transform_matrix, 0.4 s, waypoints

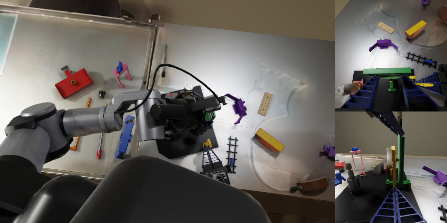R 282 -96 69, 82 57 1, 57 -82 0, 5. L 365 -63 174, 40 -58 -71, -83 -56 -1, 44. Camera 140 -1 973, 23 9 -97, 35 -94 0
right matrix: -0.012 0.568 0.823 0.282 -0.006 -0.823 0.568 -0.096 1.000 0.002 0.013 0.069; gripper: 0.005
left matrix: 0.394 -0.827 0.401 0.365 -0.586 -0.562 -0.583 -0.063 0.708 -0.005 -0.706 0.174; gripper: 0.044

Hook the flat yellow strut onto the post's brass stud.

right matrix: -0.011 0.568 0.823 0.285 -0.007 -0.823 0.568 -0.099 1.000 0.000 0.013 0.069; gripper: 0.000
left matrix: 0.394 -0.827 0.401 0.365 -0.585 -0.562 -0.585 -0.062 0.709 -0.004 -0.705 0.174; gripper: 0.000
